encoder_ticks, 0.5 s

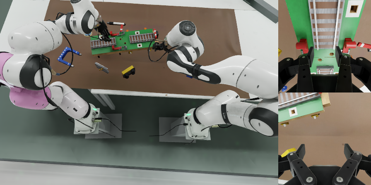R joints 36 -29 4 -148 -2 139 45, 354 -105 194, 29 18 -94, 0 -98 -18, 82. L joints -42 -16 23 -139 -10 134 -111, 472 250 143, 9 -27 -96, 98 22 3, 46. Camera -195 18 1042, 30 1 -95, 5 -100 1
2460,1716,2097,361,2020,3624,2562,82,1573,1867,2309,470,1939,3578,780,46

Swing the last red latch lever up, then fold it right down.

2460,1716,2097,361,2020,3624,2562,82,1572,1983,2332,589,1890,3536,831,46
